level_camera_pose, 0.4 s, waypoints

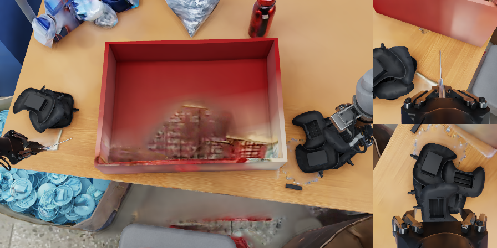R 454 1006 326, 19 98 3, -48 7 88, 84. L -417 1071 295, 46 87 20, 40 0 -92, 9. Camera 1135, 0 94 33, 100 0 0
R613752331519598503452507588084 L396768324546587520540500408009

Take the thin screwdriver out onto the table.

R615763330519598501452508587080 L396780323546586519540499408000
